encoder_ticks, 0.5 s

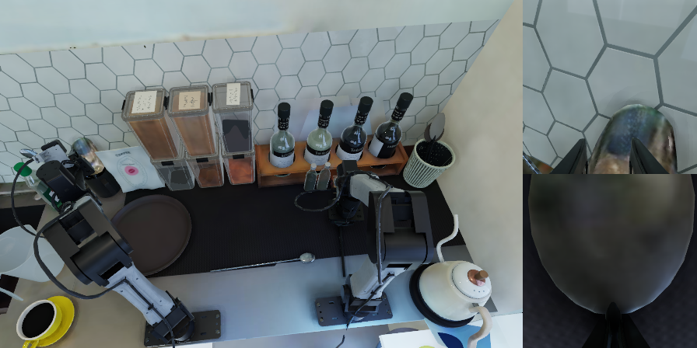R joints -6 94 49 -44 0 3, 256 -260 13, 1 -1 -100, -16 -99 1, 7. L joints 38 110 67 35 15 -5, 470 545 215, 91 39 -13, 40 -91 12, 27. Camera -126 10 888, 56 -3 -82, -10 -99 -3
1976,3121,2608,1543,2053,2082,7,2483,3299,2808,2449,2222,1995,27

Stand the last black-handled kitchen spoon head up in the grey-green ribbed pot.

1976,3010,2655,1414,2064,2092,0,2472,3083,2625,2387,2244,2038,28
